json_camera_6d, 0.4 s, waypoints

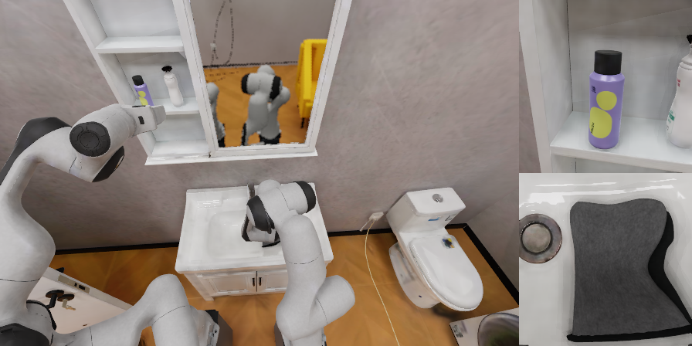R 51 344 1243, 1 65 76, 100 -6 4, 78. L -391 -190 687, -19 -44 88, 98 -16 13, 63. Camera 1116, 0 -66 -76
{"right": {"position": [0.051, 0.344, 1.243], "rotation": [-0.068, -0.754, 0.654, 0.998, -0.059, 0.036], "gripper": 0.078}, "left": {"position": [-0.391, -0.190, 0.687], "rotation": [-0.083, -0.885, -0.459, 0.979, -0.159, 0.128], "gripper": 0.063}}

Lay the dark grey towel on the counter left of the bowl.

{"right": {"position": [0.050, 0.359, 1.319], "rotation": [-0.066, -0.774, 0.629, 0.991, -0.122, -0.047], "gripper": 0.078}, "left": {"position": [-0.391, -0.190, 0.687], "rotation": [-0.083, -0.885, -0.459, 0.979, -0.159, 0.128], "gripper": 0.063}}
